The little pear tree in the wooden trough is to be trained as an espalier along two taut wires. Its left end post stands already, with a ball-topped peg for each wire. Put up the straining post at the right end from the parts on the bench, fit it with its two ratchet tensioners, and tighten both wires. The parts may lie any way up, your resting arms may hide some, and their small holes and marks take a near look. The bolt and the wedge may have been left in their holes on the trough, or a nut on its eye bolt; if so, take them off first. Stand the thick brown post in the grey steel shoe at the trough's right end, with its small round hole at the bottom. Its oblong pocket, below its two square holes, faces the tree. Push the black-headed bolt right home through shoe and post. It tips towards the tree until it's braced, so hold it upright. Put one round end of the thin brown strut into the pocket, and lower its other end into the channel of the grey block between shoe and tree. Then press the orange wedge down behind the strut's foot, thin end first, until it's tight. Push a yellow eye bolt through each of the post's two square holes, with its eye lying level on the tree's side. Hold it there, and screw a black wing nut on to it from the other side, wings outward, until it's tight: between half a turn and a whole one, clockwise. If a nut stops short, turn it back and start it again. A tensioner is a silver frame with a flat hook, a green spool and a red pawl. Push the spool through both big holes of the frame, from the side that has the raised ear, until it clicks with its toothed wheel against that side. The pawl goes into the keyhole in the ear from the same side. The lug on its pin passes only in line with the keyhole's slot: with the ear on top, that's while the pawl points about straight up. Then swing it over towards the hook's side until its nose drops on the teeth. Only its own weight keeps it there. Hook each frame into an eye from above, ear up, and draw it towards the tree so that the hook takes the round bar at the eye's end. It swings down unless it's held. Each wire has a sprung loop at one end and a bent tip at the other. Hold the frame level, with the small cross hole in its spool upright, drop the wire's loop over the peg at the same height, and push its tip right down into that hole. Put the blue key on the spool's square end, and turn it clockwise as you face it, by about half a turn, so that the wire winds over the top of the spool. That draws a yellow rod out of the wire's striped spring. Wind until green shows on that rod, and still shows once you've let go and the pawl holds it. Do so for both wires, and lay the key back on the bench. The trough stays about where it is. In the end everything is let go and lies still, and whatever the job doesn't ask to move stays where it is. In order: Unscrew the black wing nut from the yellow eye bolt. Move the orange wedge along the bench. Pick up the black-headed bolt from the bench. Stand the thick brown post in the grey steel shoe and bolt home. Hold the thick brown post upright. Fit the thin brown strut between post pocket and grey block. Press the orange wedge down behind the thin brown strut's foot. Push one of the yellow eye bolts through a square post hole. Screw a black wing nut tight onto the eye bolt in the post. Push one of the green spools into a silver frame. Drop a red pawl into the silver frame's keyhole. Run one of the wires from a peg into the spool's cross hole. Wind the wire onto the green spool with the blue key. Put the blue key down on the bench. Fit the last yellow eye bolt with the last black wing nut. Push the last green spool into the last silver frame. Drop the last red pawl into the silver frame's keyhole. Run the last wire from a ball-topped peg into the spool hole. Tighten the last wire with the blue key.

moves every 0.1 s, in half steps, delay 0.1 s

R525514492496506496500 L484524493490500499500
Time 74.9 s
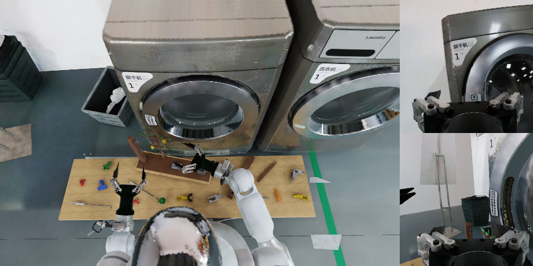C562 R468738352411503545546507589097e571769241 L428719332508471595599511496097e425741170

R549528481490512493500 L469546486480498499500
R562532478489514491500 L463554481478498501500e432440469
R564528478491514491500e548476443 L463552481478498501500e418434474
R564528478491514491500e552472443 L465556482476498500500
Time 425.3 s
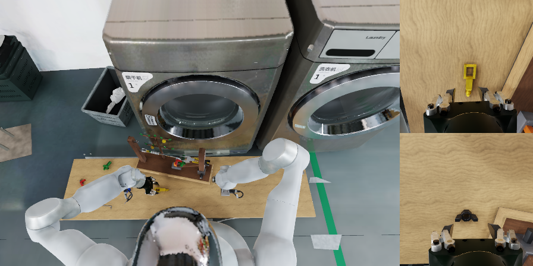C562 R525833349498596527400498499065e570681322 L433833336530595503493499600043e362710275

L482506505498504506500
L488504503e506476526
L490502505500504504500e508470531
L483504507500506506500
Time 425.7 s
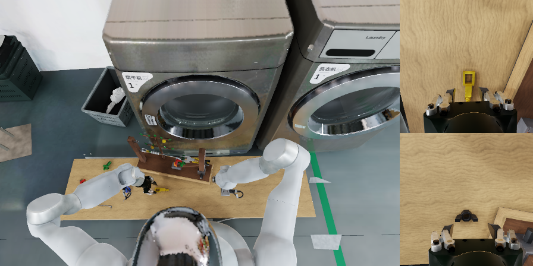C562 R525833349498596527400498499065e571681322 L430834336528596502495500600043e363708278

L485504507498504504500
L486504505498504504500
L492502505e507484517
Le505484514
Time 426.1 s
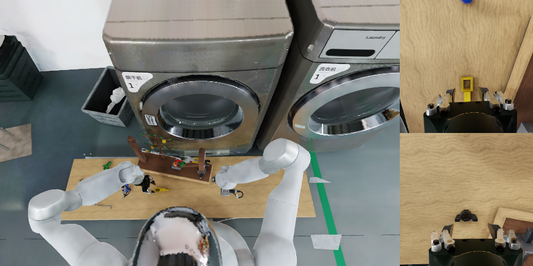C562 R525833349498596527400498499065e571681322 L428835337525597500498501600043e364706282

L496500502
hold
hold
hold
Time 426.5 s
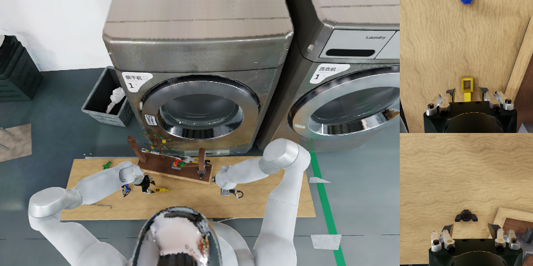C562 R525833349498596527400498499065e571682322 L427835337525597500499501600043e365705283

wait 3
R506512502 L504512500
R510524503502502500500 L506524500
R510528505 L508530497
R506526504 L504526498e516496525
R504518506 L504518498e516488527
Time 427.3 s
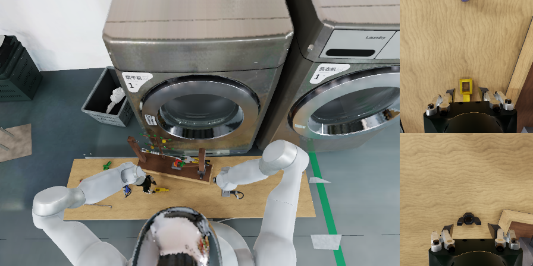C562 R526838350498596528400498500065e571685322 L429840337525597500498501600043e367706285

R502514504 L498514500
R500514504 L502514500
R498514504 L504516498500502500500
R498512504e506516498 L504514498
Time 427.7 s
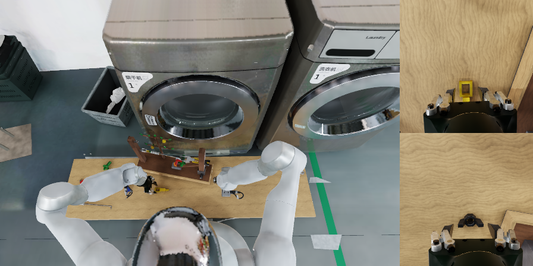C562 R527841350498596528400498500065e570688322 L430842338525597500499500600043e369706289

R498512504e508514497 L500514498e513492519
R500510504 L502512498e515490521
R500506504502500502460 L498506500500502502460
R500502504502500502460 L500502498500502502460
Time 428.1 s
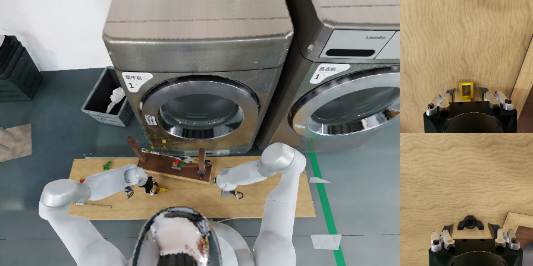C562 R526843351498596528400498500055e571690322 L430844338525597500499500600030e371705291

R502500500500500500460 L500500498500500500470
R500500500500500500460 L500500498500500500475
R500500500500500500460 L502502498500500500475
R500500500500500500460 L502502498498500500475
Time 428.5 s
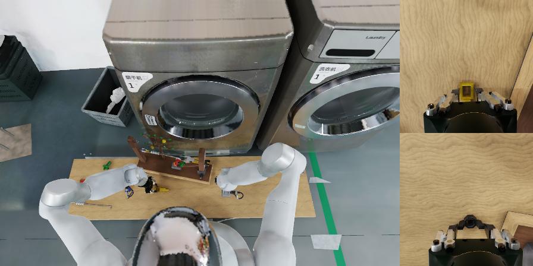C562 R526843351497596528400497500049e571690322 L430844338524597500499500600026e371705291

hold
hold
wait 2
R500474502502498502490 L504474500
R500446506 L508448503
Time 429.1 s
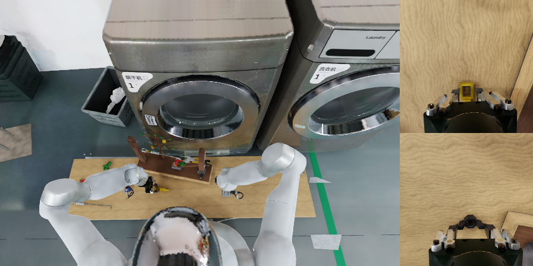C562 R527841351497596529400497499049e573688321 L430843337524597499499502600026e371703291

R495426516507494509490 L517424515502502500490
R493420518511492513490 L525418518502504500490
R497416518517490517490 L536410525502506498490
R493412522519486521490 L540406529502506498490
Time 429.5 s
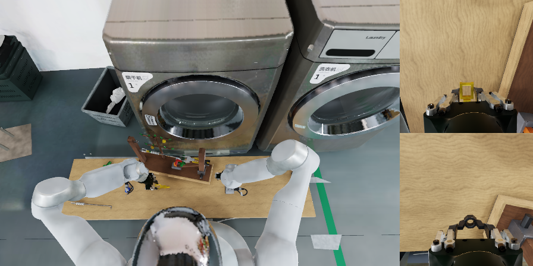C562 R525827355489593535401491493049e579678318 L433830339524597498501501600026e369697291

R495416516518486523490e580458449 L544404531502506500490e509450517
R497416520520486523490e580468445 L546404531500506500490e513450521
R497422514520486523490 L546410531500508500490
R497424516522486524490 L544414533502506500490
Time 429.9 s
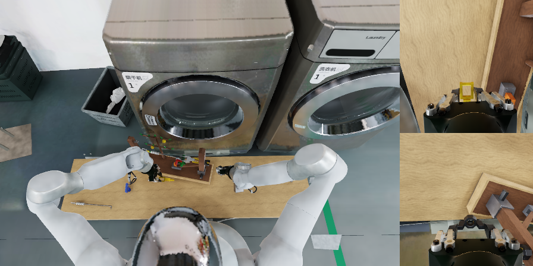C562 R522806361466581548406475477049e594669308 L443809346523597497506502600026e371688294

R497432512520486523490 L544420531502506500490
R497434512520486523490 L542426529502506498490
R497438512522486524490 L536434526502506500490
R497442510522486524490 L534440526
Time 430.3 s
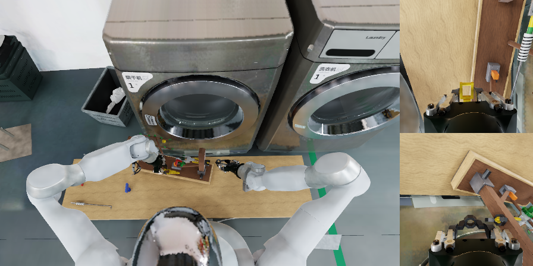C562 R520794363449567554414465462049e603667299 L450796350523597497510501600026e374682298

R499446510520486523490e552526449 L540436531500504500490
R499446512520486523490e550534449 L540434535500506500490
R501454514521490521490 L541434539
R501460512519490519490 L540440535502504500490
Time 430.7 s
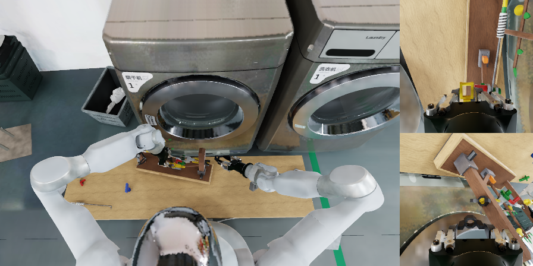C562 R518781365431546556427458446049e613673290 L460783356522597495514502599026e380676303

R500470506515490515490 L534450528e533464520
R499470508517492515490e526540472 L536450530502504500490e537464521
R496468504519488517490e526550470 L536450534502506500490
R501470510515494515490 L532460530
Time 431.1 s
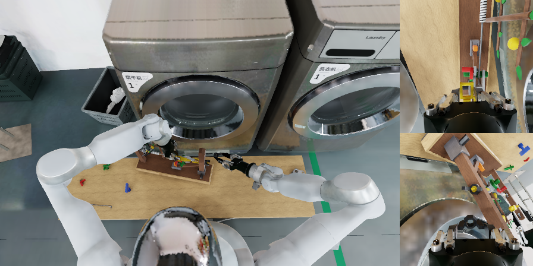C562 R516775364421531553438457434049e616679287 L468773361522597494518502598026e387671307

R501470510517492517490 L528466528502504500490
R494466502521486521490 L530468526
R498474502523484522490e505560492 L526472524
R494474502523484522490e503570492 L515482517502502500490
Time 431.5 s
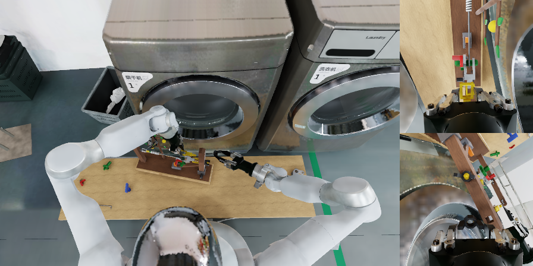C562 R515770364414515549450457425049e617686286 L473768365522597494520501598026e393668310

R500474506524488524490 L503492508e512484503
R498476502524486524490 L502494506e508484501
R492490493523484522490 L496496506
R496490498523488522490e490604471 L498496504
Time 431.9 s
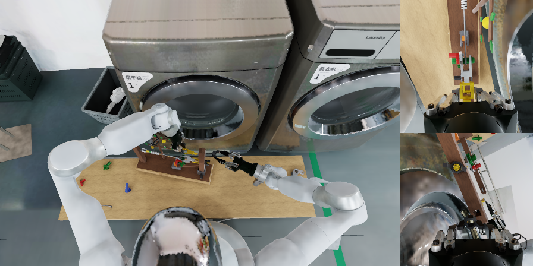C562 R514766361408492538467463413049e616701285 L474767366521597494521501598026e395666311

R499488508517494515490e492570477 L500494504
R501490510513496511490 L500494504
R498494498513494511490 L500496502
R494504494511494511490e483554489
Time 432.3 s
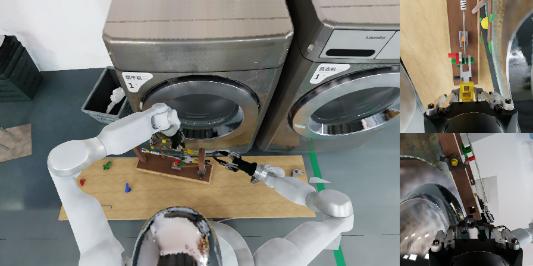C562 R513765359407477530477471407049e613716281 L474767367522598494521501598026e395666311

R496502498509496509490
R498498502507498509490
R500498502504498504490 Le506490500
Le506490500
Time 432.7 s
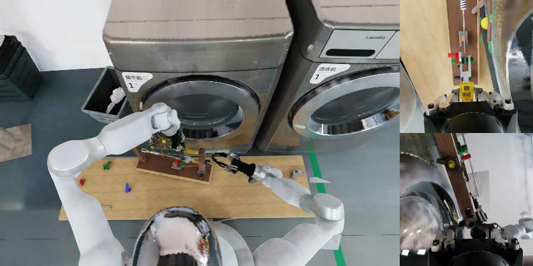C562 R513766358408471526481474405049e611723280 L474767366522597494521501598026e395666311

R500496502
hold
hold
hold
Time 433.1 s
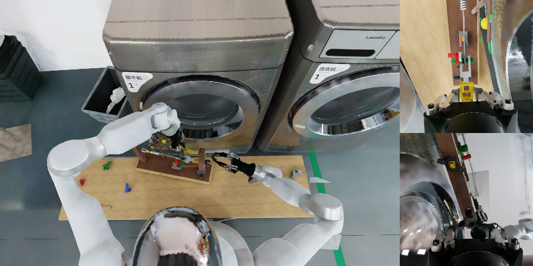C562 R513766358408471526481474405049e610724280 L474766367522597495521501598026e396665311

hold
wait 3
L504498500498496498490
L506498498498494498490
L506500498
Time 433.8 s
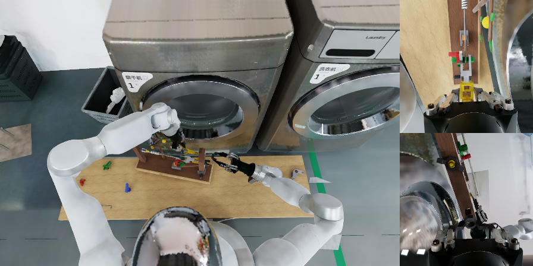C562 R512766358408471526482474405049e610724280 L475766366522597494519501598026e396665311

L508500497500496500490
L510500497
L510500497
L510502497
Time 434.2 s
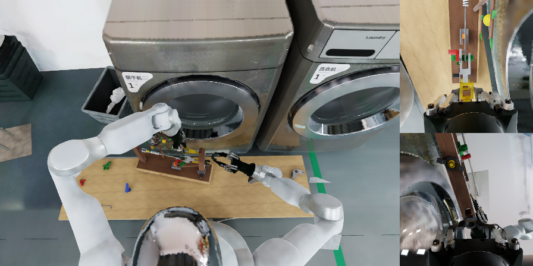C562 R512766358408471526482474405049e610724280 L476766366522597495517501599026e396664311

L510502497e510486503
L510500495e512484501
L506500498
L508500499
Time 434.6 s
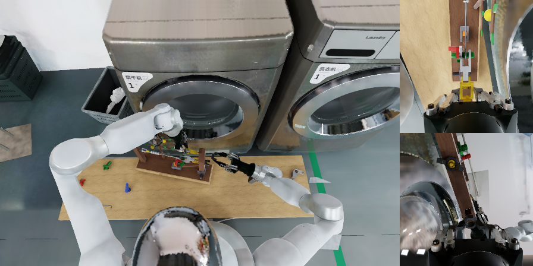C562 R512766358408471526482474405049e610724280 L478766366522597495517501599026e398663312

L510500497
L510500497
L512500497
L512500497e512488503
